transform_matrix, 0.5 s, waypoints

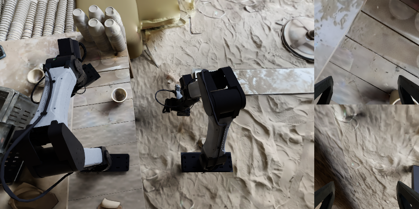R 243 -79 389, -13 45 -88, -6 -89 -45, 83. L 308 293 607, 23 21 -95, 63 -77 -2, 87. Camera -4 -2 1294, 30 0 -95, -1 -100 0
right matrix: 0.989 -0.057 -0.134 0.243 0.010 -0.893 0.450 -0.079 -0.146 -0.447 -0.883 0.389; gripper: 0.083
left matrix: 0.740 0.634 0.227 0.308 0.597 -0.773 0.213 0.293 0.311 -0.022 -0.950 0.607; gripper: 0.087

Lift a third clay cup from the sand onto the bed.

right matrix: 0.860 0.511 -0.013 0.203 0.510 -0.856 0.080 -0.218 0.030 -0.076 -0.997 0.254; gripper: 0.081
left matrix: 0.922 0.217 0.321 0.286 0.203 -0.976 0.077 0.171 0.330 -0.006 -0.944 0.603
